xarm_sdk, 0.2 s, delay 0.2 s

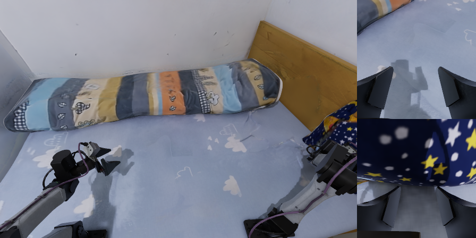R 258 -844 37, 9 -90 -42, -99 -12 4, 71. L 311 297 141, 66 -73 -20, -74 -67 -2, 87. Camera -80 -4 812, 68 -4 -73, -5 -100 0
right.set_servo_cartesian([257.6, -844.0, 36.7, 174.5, -65.1, -78.0])
right.set_gripper_position(690)
left.set_servo_cartesian([310.6, 297.2, 141.4, -174.1, -78.6, -53.8])
left.set_gripper_position(850)

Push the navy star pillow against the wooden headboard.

right.set_servo_cartesian([261.0, -781.1, 115.2, 179.5, -69.3, -80.7])
right.set_gripper_position(688)
left.set_servo_cartesian([310.7, 297.2, 141.5, -174.2, -78.7, -53.7])
